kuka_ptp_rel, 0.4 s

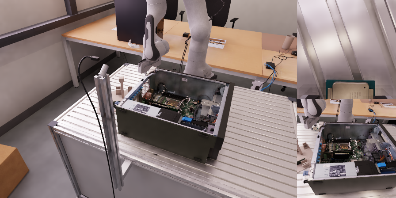R joints -56 24 10 -164 29 189 51, 184 -250 23, 0 -1 -100, -99 -13 1, 51. Camera 958 737 702, -49 -64 -59, -79 61 0

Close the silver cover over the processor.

PTP_REL {A1 -0.26, A2 0.15, A3 0.29, A4 -0.08, A5 0.07, A6 0.35, A7 -0.09}
GRIP(44.4)
